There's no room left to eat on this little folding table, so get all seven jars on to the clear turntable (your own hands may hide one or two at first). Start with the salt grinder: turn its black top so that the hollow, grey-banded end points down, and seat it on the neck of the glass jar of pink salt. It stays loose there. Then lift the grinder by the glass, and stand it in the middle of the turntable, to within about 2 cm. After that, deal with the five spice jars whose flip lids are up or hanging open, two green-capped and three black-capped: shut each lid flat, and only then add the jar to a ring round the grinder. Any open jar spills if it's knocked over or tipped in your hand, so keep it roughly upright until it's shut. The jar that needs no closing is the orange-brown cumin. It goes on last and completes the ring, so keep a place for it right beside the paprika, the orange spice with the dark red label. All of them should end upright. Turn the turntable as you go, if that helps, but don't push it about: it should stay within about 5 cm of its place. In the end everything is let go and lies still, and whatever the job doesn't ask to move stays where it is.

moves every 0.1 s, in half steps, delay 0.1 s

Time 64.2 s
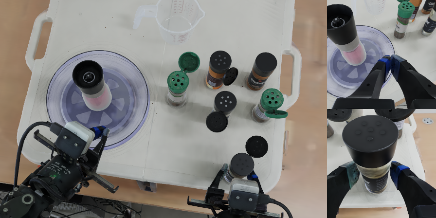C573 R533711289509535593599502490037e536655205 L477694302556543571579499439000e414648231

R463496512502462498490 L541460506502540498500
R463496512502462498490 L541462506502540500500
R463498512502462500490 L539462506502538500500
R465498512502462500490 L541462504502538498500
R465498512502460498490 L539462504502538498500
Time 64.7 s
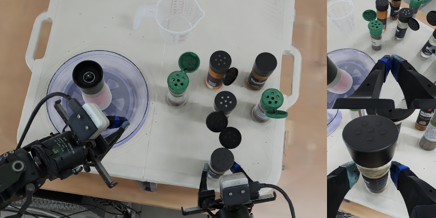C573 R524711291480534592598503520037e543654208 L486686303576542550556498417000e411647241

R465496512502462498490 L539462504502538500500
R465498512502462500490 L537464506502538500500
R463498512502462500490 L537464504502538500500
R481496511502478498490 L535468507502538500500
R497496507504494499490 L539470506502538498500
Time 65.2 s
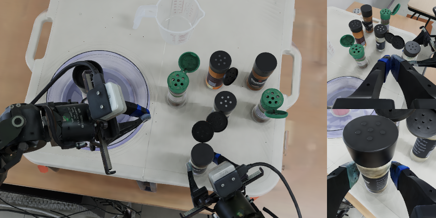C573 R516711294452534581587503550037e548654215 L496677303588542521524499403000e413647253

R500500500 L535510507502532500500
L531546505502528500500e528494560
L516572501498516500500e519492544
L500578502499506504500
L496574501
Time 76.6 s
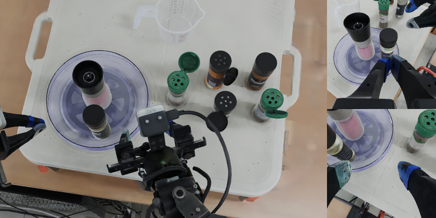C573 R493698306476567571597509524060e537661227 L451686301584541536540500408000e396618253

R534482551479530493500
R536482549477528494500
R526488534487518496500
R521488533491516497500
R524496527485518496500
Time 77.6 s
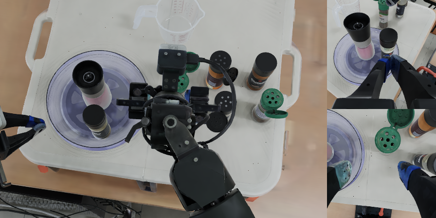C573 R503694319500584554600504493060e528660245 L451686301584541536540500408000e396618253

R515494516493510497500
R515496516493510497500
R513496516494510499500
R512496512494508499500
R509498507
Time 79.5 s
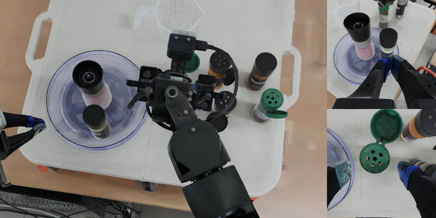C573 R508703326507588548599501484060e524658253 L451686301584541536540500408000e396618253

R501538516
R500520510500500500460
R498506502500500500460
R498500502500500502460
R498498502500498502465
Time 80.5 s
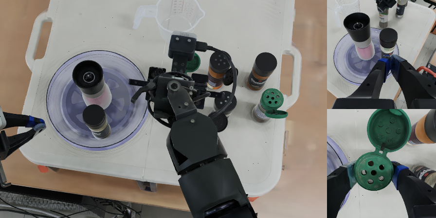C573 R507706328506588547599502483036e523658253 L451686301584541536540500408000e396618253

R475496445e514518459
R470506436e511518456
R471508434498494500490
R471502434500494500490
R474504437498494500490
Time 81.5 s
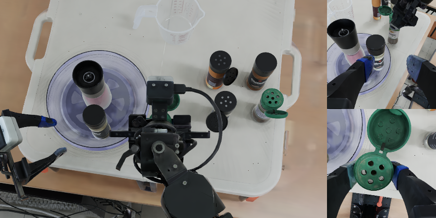C573 R499705306498588548600501502036e528662237 L461687295586535537539501408059e397622252

R506502487500474500490 L562508454502504488533
R506500489500474500490 L562508454502502488517
R504500487500472500490 L564508454502502488506
R504500489500472500490 L564508454502504488500
R507500491502472498490 L560522466503502491500
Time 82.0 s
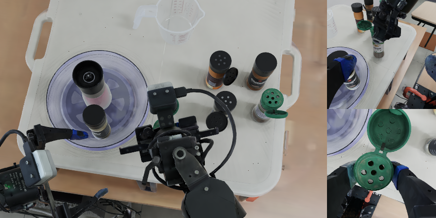C573 R500706304486588545597502526036e535661235 L477689284590523536537500407093e401632250

R506500489502472498490 L559536477501502494500
R505498491502474500490 L554542481501502496500
R505498493500474500490 L546552495
R505498493500474500490 L538556510
R503496495502476500490 L533552515e548548495
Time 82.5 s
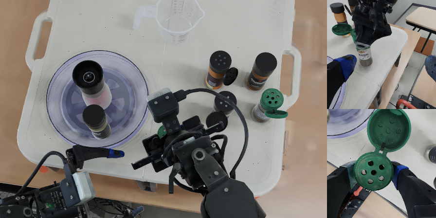C573 R502706302477588541588502547036e541660235 L490700281592520535536499407093e409644249

R501498496502482500490 L522538511e535534492
R503498491502476500490 L507518509
R504498487500464500490 L499506504
R510498486500460500490 L496500503
R511498490502460500490
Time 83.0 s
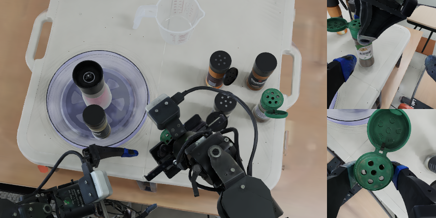C573 R503706300467588535576502565036e546658235 L494704282592519534535499406093e415650248

R512502488502460498490
R510502486500462498490
R510500486500462500490
R510500488500460500490
R509502493500476498490
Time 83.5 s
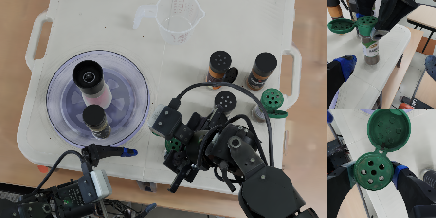C573 R504705296456587521545501589036e554653239 L493704282592520535536499407093e415650248

R507500493500478498490e528476522
R506500487500468500490e533470529
R511500492500476498490
R513502492500476498490
R508502487498466500490
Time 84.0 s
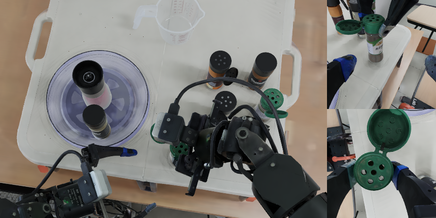C573 R506705295453587513528501596036e558649243 L493704282592520535536499407093e415650248

R509502491500478498490e523470529
R512502500501492496490
hold
hold
R497500496
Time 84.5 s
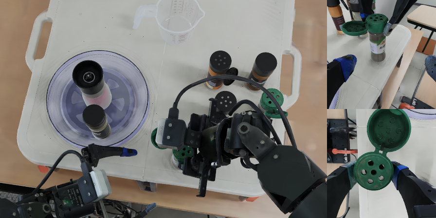C573 R507705294452587507516501599036e561645247 L493704282592520535536499407093e415650248

R497500496
hold
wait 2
L524516508500498498500
L546532519
L558522523
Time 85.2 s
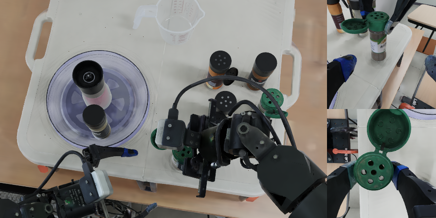C573 R507705294452587507516501599036e561645247 L495707283591520535536499407093e416651249

L552504524
L530482511
L509466505
L500454502
L498456502
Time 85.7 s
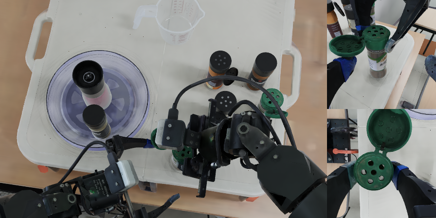C573 R507705294452587507516501599036e561645247 L503703286592519535535499406093e421654250

L508456497
L515456494
L524464488
L530472485
L535486480
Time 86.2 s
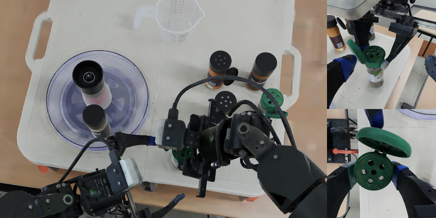C573 R507705293452587507516501599036e561645247 L506695285592519535536500407093e418652250

L541494477e524518482
L541504477e530520483
L537508488
L520518497
L508524499
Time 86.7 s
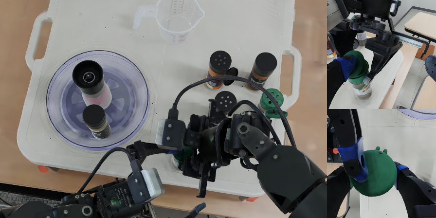C573 R507705293452588507516501599036e561645247 L515695281592519535536498407093e422655247

L502518498
L504508497
L495492495
L489480492
L458454480
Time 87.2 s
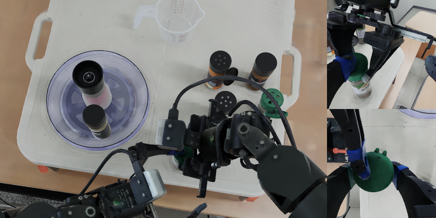C573 R507706293452588506516501599036e561645247 L514695281592518535536499407093e421654247

L428440469
L448460480
L487484492
L504496501
L502498502
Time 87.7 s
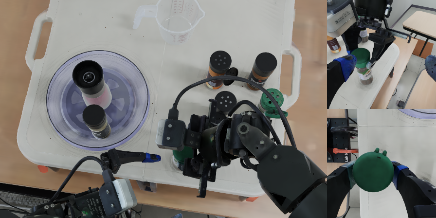C573 R507705293452588506516501599036e561645248 L504688276592520534535499406093e412647245

hold
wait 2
R484482515500504500490 L477496520498490502460
R468464531500508500490 L453492538495484507460
R454452544502508502490 L440492544495482509460
R455448546503506504490e486484551 L440490544495484507460
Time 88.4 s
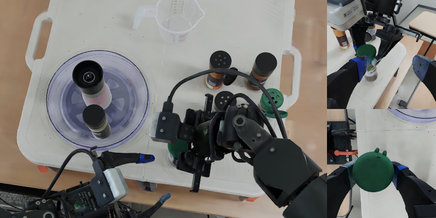C573 R502701297453588507520503598036e559645251 L497687283588523543544498410047e409644245

R456450545502508502490e486478553 L440492542493484507460
R464454544504506497490 L440490544495484509470
R460454541502506500490 L440492542493484509487
R460456541500508500490 L440492544493482509500
R460454543502508500490 L440492542495484509500
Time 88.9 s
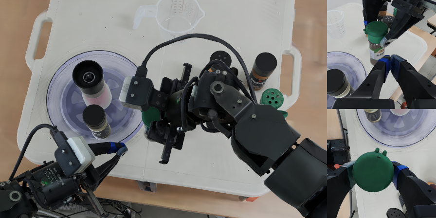C573 R492689307453588510526502597036e553642262 L482685294578531554558495419000e402635247

R457454547502508500490 L442490542495484509500
R455456546502510500490 L440492544495484509500
R456458545502510502490 L442490543495484507500
R469500533500506502490 L440492542493484509500
R481540523 L440492542493484509500
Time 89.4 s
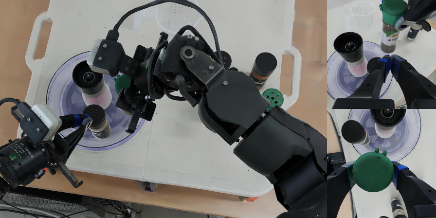C573 R481681317453587515532501595036e544641270 L466683305566539564571495429000e398626248

R490564514498504498490 L442490542495484509500e490472502
R492576499 L440492544495484509500
R497578494 L438492544493484509500
R503580491 L436494544493484509500
R503556491 L438496546495484509500
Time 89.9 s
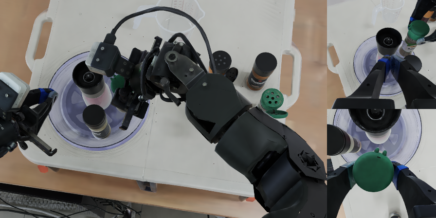C573 R480695320453587516534501594036e539643270 L453681314555546569580495440000e396620249

R500532490 L439498548495484509500
R497516494 L441500548495482509500
R497514494 L458524543497488509500
R499518494 L476550538499492504500
R501518494 L487562530496492501500
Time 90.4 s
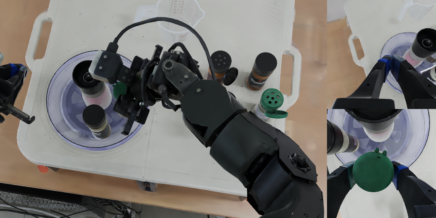C573 R480701320453587516534501594036e537644270 L440683325543552574587499450000e397621251

R499514494 L493568521
R499508494 L503570518
R499506494 L506570513
R499506494 L504546510
R499506494 L501536508
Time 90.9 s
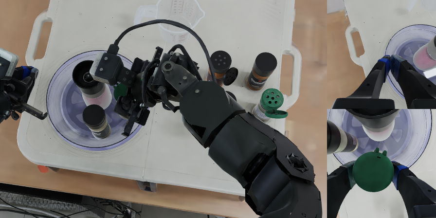C573 R480702320453587516535502594036e536645270 L441700330541554574588497453000e404637252

R499506494 L503534508
R499504496 L503536506
L505532503
L503524504
L502520502
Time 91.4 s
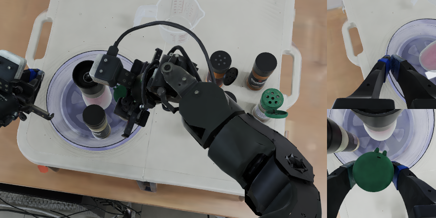C573 R480703319454587515534502594036e536645269 L441706332540553574588498453000e408642254

L502516502
L502516502
L502516502
L502516502
L502510500
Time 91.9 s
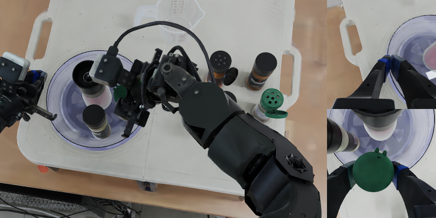C573 R480703319454587515534502594036e536645269 L441710333540553574589498454000e411644255

L502506500
hold
hold
hold
hold
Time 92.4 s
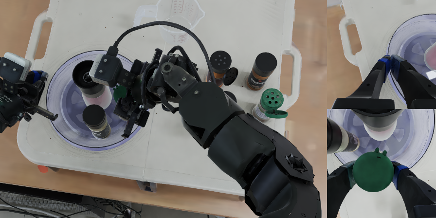C573 R480703319454587515534502594036e536645269 L441711333540553574589498454000e411645256

hold
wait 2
R500500500500500500518
R500500500500500500518
R500500500500500500515
hold
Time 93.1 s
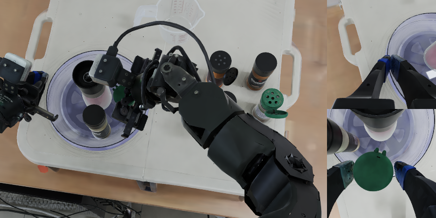C573 R480703319453587515534502594052e537645269 L441711333540554574588498453000e412646256

hold
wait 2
R527488492 L503524504
R552474482 L506550509
R545482489 L505540505
R543480489 L498530502
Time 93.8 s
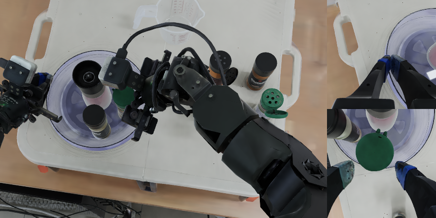C573 R486701317454588515534502594052e542644267 L443717334541553574588498452000e416648258

R550472482 L494528503
R541480490 L494524501
R537470492504506501508 L499516496
R534450487505508505508 L496516490
R545442489507510505505 L496518488497502505500
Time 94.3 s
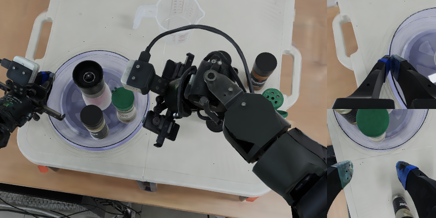C573 R496693313453587517535501594059e553643261 L443719336541550576588498453000e420650260

R551466488512520510500 L492518477495502505500
R550488482517528516500 L488518463493500505500
R553512476517530516500 L488520449492500503500
R547520476517530516500 L489520443492500503500
R547522476515530516500 L494520436492502503500
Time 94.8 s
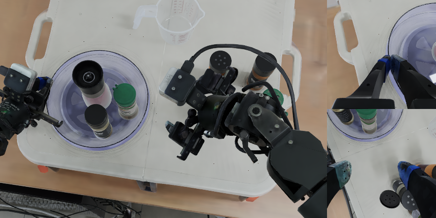C573 R507690309449576539555494583060e565641247 L441719331540549577588500453000e417650257

R547522476515530518500 L499520429490502502500
R549522478517532518500 L506520424490502502500
R549524476515532516500 L514520421490502502500
R547524476514530514500 L524520421490502502500
R549524478516530514500 L530520420490502502500
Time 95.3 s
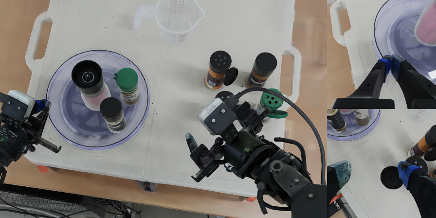C573 R517694305450561561574493567060e569639233 L442719320540549578589501454000e413648250

R551526478515530516500 L541520423490502500500
R553528477515532516500 L547520426488504500500
R551528480514532514500 L556520432488504502500
R550530480514532514500 L559520438490502502500e515514467
R540546494515530516500 L557518451490500502500e520516471
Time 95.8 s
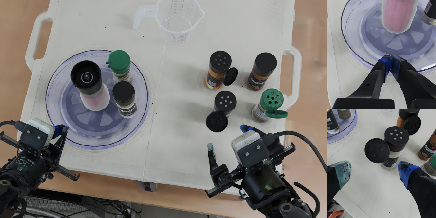C573 R529699300462540583591497542060e567641224 L455719307541549577588501452000e413648243

R535566507512528514500 L552518459490498502500
R522552509507518509500 L530518469490500502500
R507548521502508502500 L526518474490502502500
R500550536 L529520475490500504500
R495558543 L537520476488500504500
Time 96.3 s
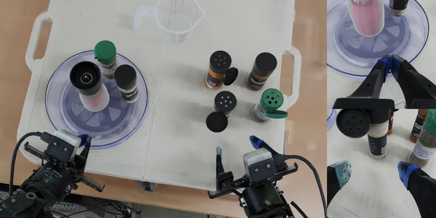C573 R533712301471534590595502530060e559650225 L464719304541548577588501453000e416651240

R494536529 L523520478488502502500
R501512516 L527520482490502502500
R503498508 L536520486490500504500
R503498504 L545520491488500504500
R501498504 L539520492488502504500
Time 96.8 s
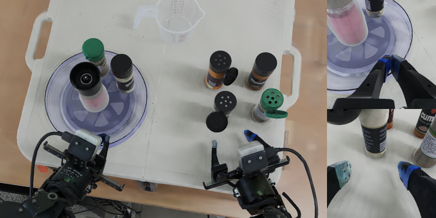C573 R532718305471534590595502530060e552655231 L474719305541549577588501453000e422655241

R503498504 L531520493490502502500
R503498504 L527520494490502502500
L513522490490500504500
L501522484490500504500
L495504481491500506500
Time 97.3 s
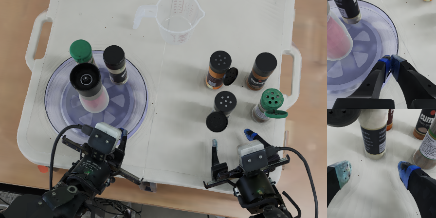C573 R533718306471533590595502530060e552655231 L480719307541548577588500453000e425656242

L493486481490500504500
L490472473494502501500
L487464480
L486472478
L489478481
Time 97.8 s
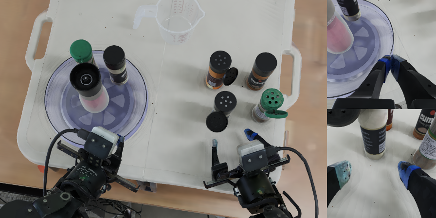C573 R533718306471533590595502530060e552655231 L479714302542552574588499452000e421654240

L490484485e488490478
L490486489e493494479
L491488491
L493488491
L489488492
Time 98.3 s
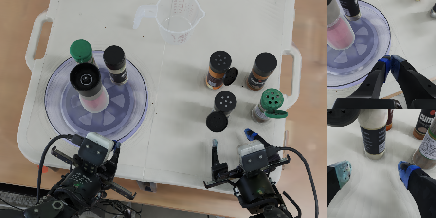C573 R533718306471533590595502530060e552655231 L478710298542552574587498452000e418652237

L489488494
L491494495
L494498499
L494500501
L494500503
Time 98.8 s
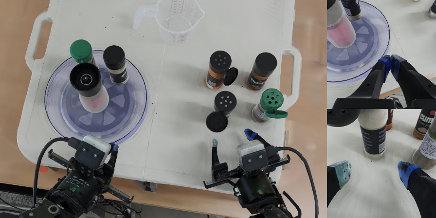C573 R533718306471533590595502530060e552655231 L477709297542553574588498452000e416651236

L494500503
L494498503
L496500501
Le503500491
hold
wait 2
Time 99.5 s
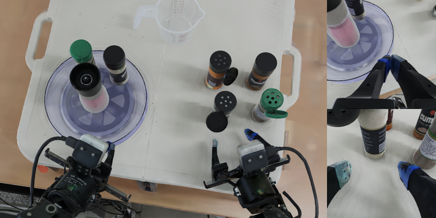C573 R533718306471533590595502530060e552655232 L475709298541553574588500452000e416651235

hold
R491500522
R482500543
R478498552
R479500548
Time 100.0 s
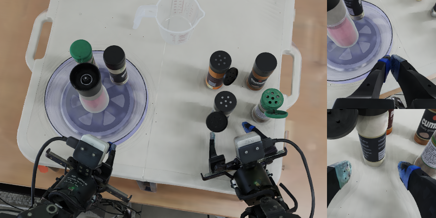C573 R530718312471533590595501530060e550656235 L476709297541553574588499452000e416651235

R486504539
R486504537
R491502522500500502460
R495500509500500502460
R500502500498500500460
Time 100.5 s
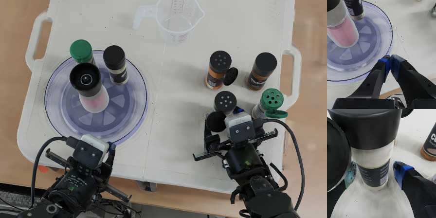C573 R528719319471532590595502530037e545657242 L476709297541553574588499452000e416651235

R500502498498500500464
R498502498500500500464
R500502498498502500464
R500492498
R500484500
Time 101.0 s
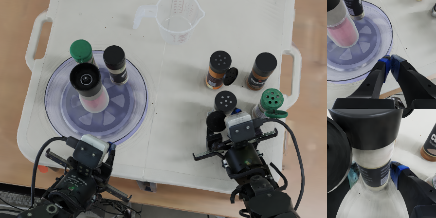C573 R527718319471534589595502530037e546657240 L476709297541553574588499452000e417651235

R482486478502510500490 Le506502489
R461492460502520502490 Le506502487
R457500458501516504490
R455500458499516504490
R457496458500522502490
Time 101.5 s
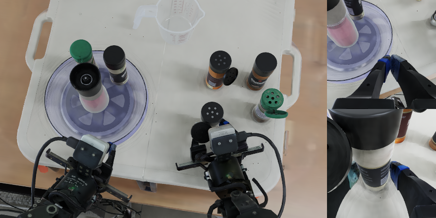C573 R521717312483534592598499519037e544658233 L476709297541553574588499452000e417651234

R460498464501516504490
R455500458501516506490
R457496456502524502490
R458498462501518504490
R477504481501506504490
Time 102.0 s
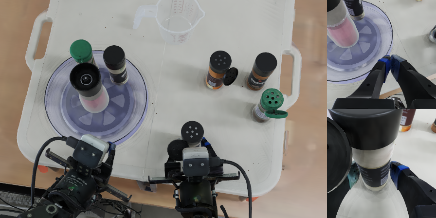C573 R510717301496534594600502503037e538661226 L476709297541553574588499452000e417651234

R502510498
R506512501e483502497
R503504506e485502496
R504502501500504500514
R504502497500502500515
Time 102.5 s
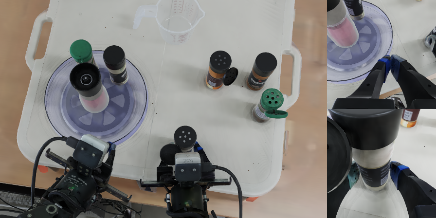C573 R510719302497533594600502503038e534661225 L476709297541553574588499452000e417651234

R504500497500502500512
R504500497
hold
hold
hold
